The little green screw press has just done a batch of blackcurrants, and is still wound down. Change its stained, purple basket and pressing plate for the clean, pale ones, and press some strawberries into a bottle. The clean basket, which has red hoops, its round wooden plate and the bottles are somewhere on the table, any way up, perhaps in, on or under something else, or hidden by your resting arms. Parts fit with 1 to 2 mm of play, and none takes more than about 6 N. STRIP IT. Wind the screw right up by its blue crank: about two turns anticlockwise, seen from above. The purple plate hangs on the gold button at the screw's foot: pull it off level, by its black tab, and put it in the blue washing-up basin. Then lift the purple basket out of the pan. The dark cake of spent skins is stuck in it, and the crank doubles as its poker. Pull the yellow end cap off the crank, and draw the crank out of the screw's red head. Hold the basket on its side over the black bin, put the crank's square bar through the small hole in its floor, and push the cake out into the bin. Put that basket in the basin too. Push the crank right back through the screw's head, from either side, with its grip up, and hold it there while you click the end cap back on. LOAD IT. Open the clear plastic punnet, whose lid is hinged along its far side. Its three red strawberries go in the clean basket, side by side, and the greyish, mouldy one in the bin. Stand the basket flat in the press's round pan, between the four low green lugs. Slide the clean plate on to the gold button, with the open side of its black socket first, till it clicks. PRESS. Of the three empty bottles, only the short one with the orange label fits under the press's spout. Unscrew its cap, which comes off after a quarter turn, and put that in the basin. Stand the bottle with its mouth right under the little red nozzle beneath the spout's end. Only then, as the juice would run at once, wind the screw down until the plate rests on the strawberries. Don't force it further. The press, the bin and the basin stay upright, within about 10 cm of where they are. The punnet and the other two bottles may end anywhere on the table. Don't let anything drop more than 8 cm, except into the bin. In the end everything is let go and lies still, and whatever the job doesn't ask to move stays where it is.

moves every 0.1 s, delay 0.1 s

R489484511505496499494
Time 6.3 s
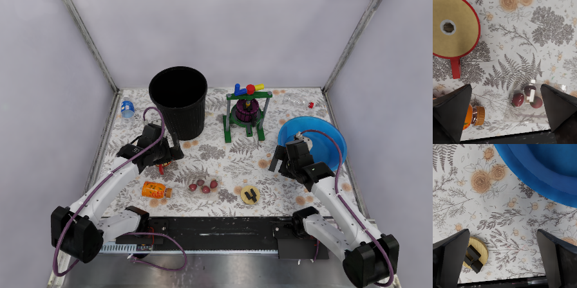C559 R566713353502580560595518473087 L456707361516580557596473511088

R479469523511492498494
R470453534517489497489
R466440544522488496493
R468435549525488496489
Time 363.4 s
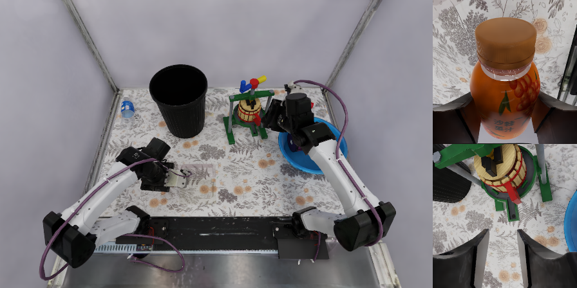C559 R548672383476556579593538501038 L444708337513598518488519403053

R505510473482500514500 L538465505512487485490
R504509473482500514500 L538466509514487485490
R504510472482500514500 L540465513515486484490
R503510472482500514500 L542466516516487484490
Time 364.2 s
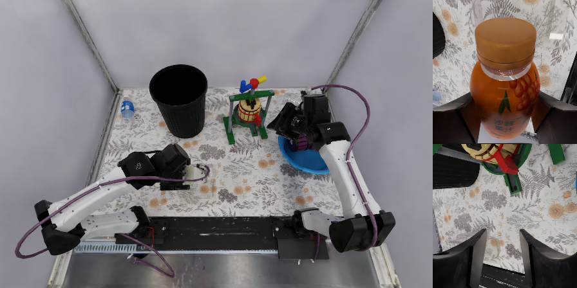C559 R553675374465567566580558484044 L466695336530587538503539408053

R500507472482500515500 L555472527518490478490
R499506472482500516500 L557472527518491477490
R498507472482500516505 L559474528518492476490
R497507472482500516505 L559477528518492477490
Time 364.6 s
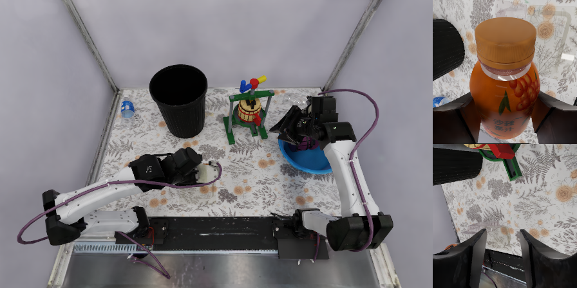C559 R555675370459569559571565474045 L479691340539578549511549414053

R497508472481500517500 L560479528518493477490
R497508471481500517500 L558484528519493477490
R497509471480500517500 L556489529519494478490
R496510471480499517500 L554491529519494478490
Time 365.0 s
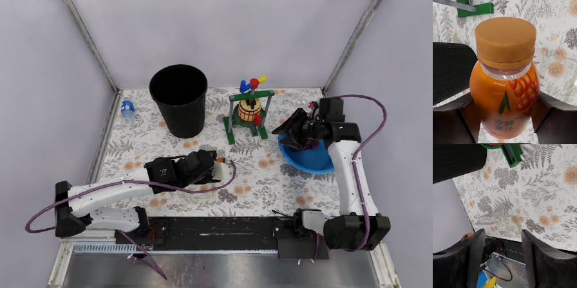C559 R556675367452569554562571465048 L494691345548564559519558421053

R495512471479499518505 L554491530520494478490
R495513471478500519505 L554491531521495478490
R494515471478500519500 L552492531522496479490
R493516471477500519500 L549494532523496479490
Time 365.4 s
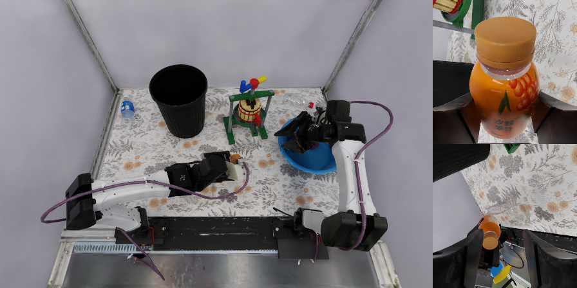C559 R557676363445568548552573456053 L508696351554551568527565429053

R491515472477500519500 L546494532523496479490
R491514473478500519500 L543493530523496480490
R491512476481499517500 L533486524519497481490
R488513480484499515500 L528482522518497482490
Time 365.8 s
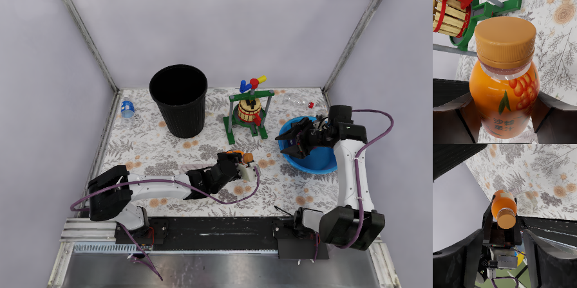C559 R557679359438567541543573447053 L520704358557536574532573440053

R486512484486499512500 L522480519516497482490
R485513487487499511500 L521482517515497484490
R486511489489499510500 L517487515513497486490
R486510491491498509500 L513487513511497488490
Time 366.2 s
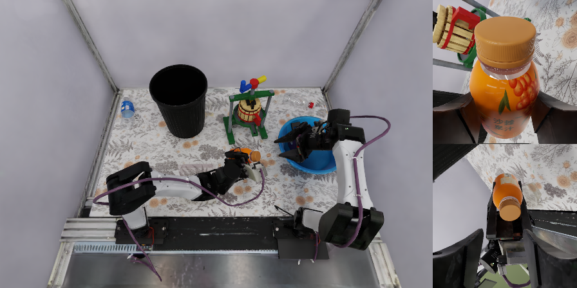C559 R556681358435566538538571441053 L527705362559524577537577447053

R487509491492498508500 L510484511510497488490
R488508491493498508500 L508483511509497488490
R489508491493499507500 L507483511508497489490
R490509491492499507500 L507484511508497489490
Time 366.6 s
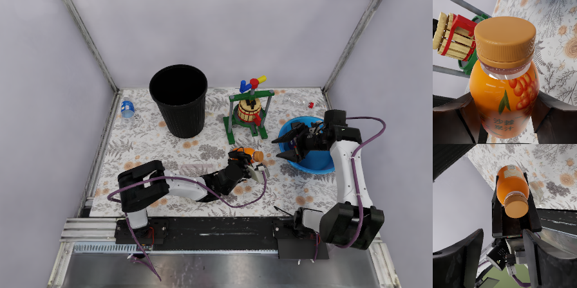C559 R554682358434565537537571440053 L530706363560518578539578451053

R490508490493499507500 L507485511508497489490
R491507490493498507500 L506483510507497489490
R492507489493498506500 L503480509506497490490
R492505489494498506500 L502477508505496490490
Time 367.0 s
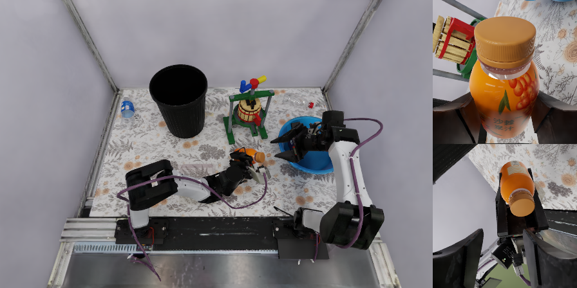C559 R553683359433565537536571440053 L531709364561516578539579453053

R492505488494498506500 L501476508504496490490
R493505488494498506500 L501477508504496490490
R493505487493498506500 L501478508504497490490
R494503489494498505500 L502478507504497491490
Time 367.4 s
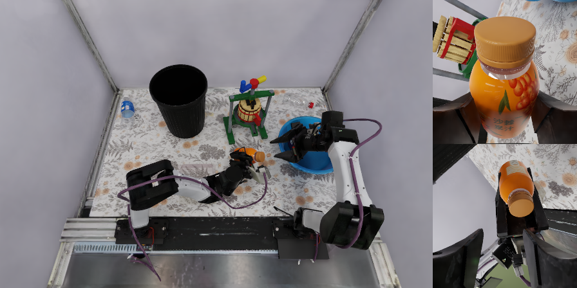C559 R553684358432564536534571439053 L531707365560514579541579455053

R495501491495498504500 L502482506503498492490
R496500493496499502500 L501487505502498495490
R498501495497499501500 L499494503501499497490
R500502497 L499500502
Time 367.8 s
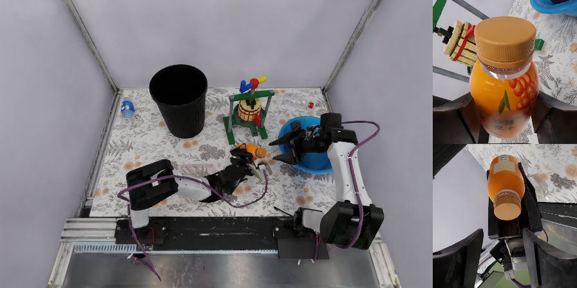C559 R551684356429563533533570437053 L532702366559507580548577458053

L499502500
L500503499
L500504499
L500504499
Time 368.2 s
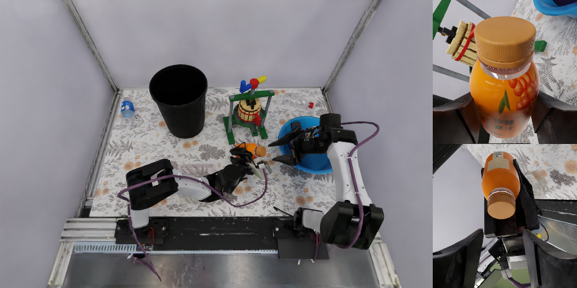C559 R551684355429563532533569436053 L532702366559506580549577458053

L500504499
L500504499
L500504499
L500504499
L500503499
R495505506501500501500 L500503499
R491509509501499502500 L499503500
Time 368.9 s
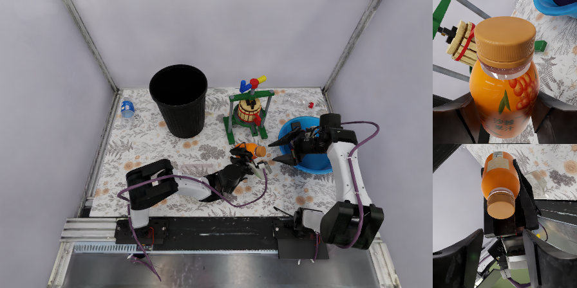C559 R551684355429563532533570436053 L532702366559506580549577458053

R489510512 L499503500
R489508513 L499503500
R491505514503501502500 L499503500
R492504513503502501500 L499503500
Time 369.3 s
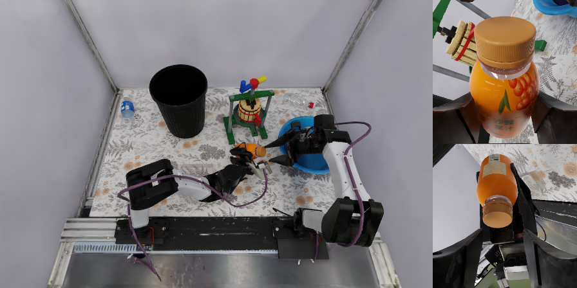C559 R548688357427562529534570437053 L532702366559507580548577458053

R495502511502502501500 L499502500
R495501511
R495502510
R493504510
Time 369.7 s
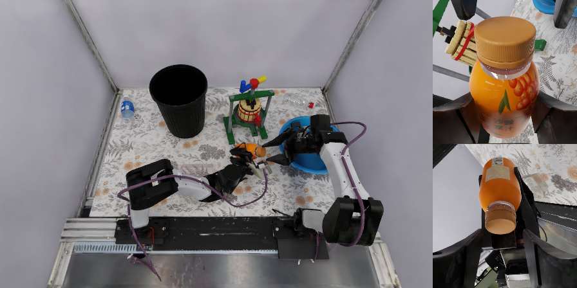C559 R546689358427561530534571438053 L532702366559507580548577458053

R494505509
R497503509501503499500
R499502509501503499500
R501501509501503499500
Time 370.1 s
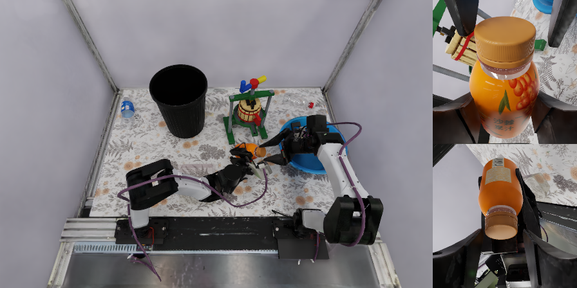C559 R544690358426561529534571438053 L532702366559507581548577458053

R501501508501503499500
R501501507501503499500
R501501506501503499500
R501501505
